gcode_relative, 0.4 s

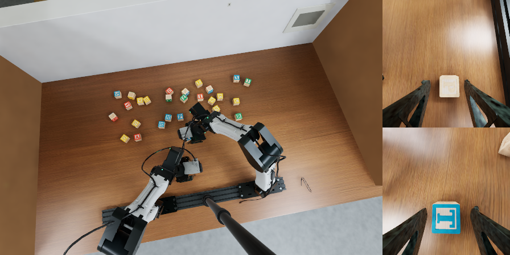R 300 43 22, -8 56 -83, 99 13 -1, 61. L 142 53 25, 0 -57 -82, -100 0 0, 62. Camera 78 65 952, 28 -5 -96, -18 -98 0

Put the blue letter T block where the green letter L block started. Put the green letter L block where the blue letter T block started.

T1 G91 G1 X0.0 Y-0.4 Z0.0 A0.0 B0.0 C0.0 S62.7
T2 G91 G1 X0.0 Y0.4 Z0.0 A0.0 B0.0 C0.0 S62.0
